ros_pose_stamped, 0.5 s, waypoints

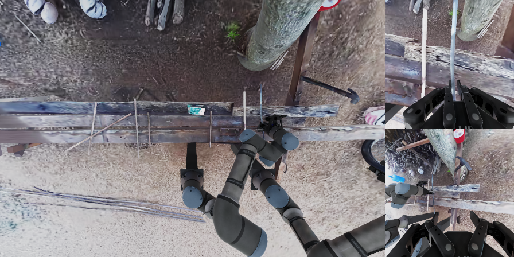R 288 -575 400, 32 38 -87, 12 -93 -36, 88. L 409 -198 50, 10 3 -100, 17 -98 -1, 19. Camera 618 251 1147, -21 -1 -98, -1 -100 1
right_pose: {position: {x: 0.2876, y: -0.5755, z: 0.4002}, orientation: {x: -0.967, y: -0.028, z: -0.169, w: 0.190}}
right_gripper: {position: 0.0875}
left_pose: {position: {x: 0.4093, y: -0.1979, z: 0.0496}, orientation: {x: -0.995, y: -0.087, z: -0.049, w: 0.009}}
left_gripper: {position: 0.0190}

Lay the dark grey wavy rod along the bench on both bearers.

right_pose: {position: {x: 0.2876, y: -0.5754, z: 0.4003}, orientation: {x: -0.967, y: -0.028, z: -0.169, w: 0.190}}
right_gripper: {position: 0.0876}
left_pose: {position: {x: 0.4098, y: -0.1971, z: 0.0922}, orientation: {x: -0.995, y: -0.088, z: -0.051, w: 0.007}}
left_gripper: {position: 0.0004}
